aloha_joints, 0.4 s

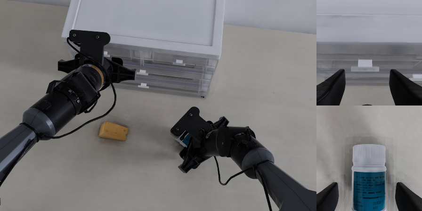R joints 21 114 -63 24 28 -48, 337 -69 24, 17 30 -94, 83 -55 -2, 65. L joints -27 104 -74 34 30 -48, 464 163 175, 67 2 -74, 1 -100 -2, 50. Camera 99 -13 882, 36 5 -93, 14 -99 0
[-0.476, 1.813, -1.292, 0.601, 0.527, -0.837, 0.51, 0.367, 1.986, -1.097, 0.414, 0.496, -0.832, 0.66]

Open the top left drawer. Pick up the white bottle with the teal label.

[-0.466, 1.825, -1.294, 0.618, 0.499, -0.857, 0.51, 0.370, 2.001, -1.101, 0.423, 0.469, -0.844, 0.65]
